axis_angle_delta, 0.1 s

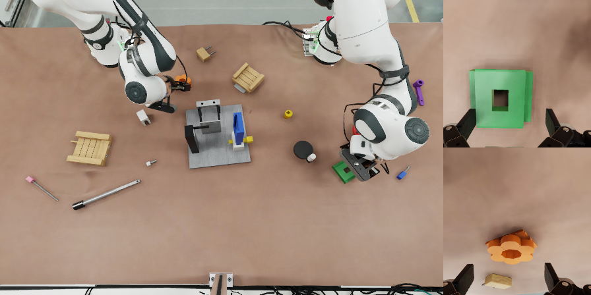R 200 -182 60, -63 17 -76, -27 -96 0, 88. L 570 519 21, -2 -2 -100, -86 -51 3, 89. Camera 827 30 932, -34 -2 -94, 0 100 -2

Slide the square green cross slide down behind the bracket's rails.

right position: 0.0 0.0 0.0; gripper: 8.9
left position: 1.1 0.7 -1.4; rotation: 0.44 -0.44 -0.78 2.1
